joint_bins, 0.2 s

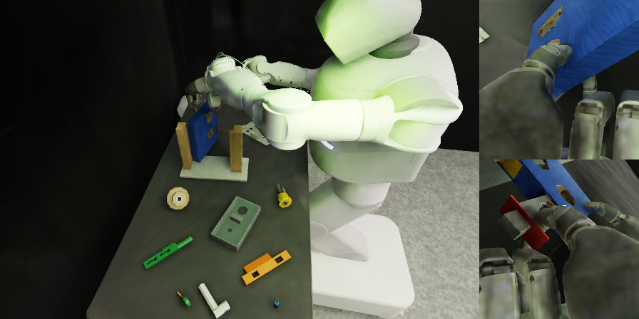R joints 11 -31 89 102 -106 25 -8, 500 -230 176, 36 67 -65, -89 46 0, 17, tips -48 -79 196, -46 -104 196, -29 -73 101, -9 -76 96, 11 -84 87. L joints 98 -4 -10 63 -91 34 -23, 549 -110 203, 14 13 -98, 93 -37 8, 26, tips -44 79 195, -45 115 195, -23 80 98, -2 81 92, 15 86 84. Camera 364 727 826, 4 -70 -72, -100 -5 0

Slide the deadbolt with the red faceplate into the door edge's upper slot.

130 129 126 128 128 128 126 0 128 128 128 128 128 128 128 128 128 128 128 128 128 128 128 128 128 128 128 128 128 128 0 128 128 128 128 128 128 128 128 128 128 128 128 128 128 128
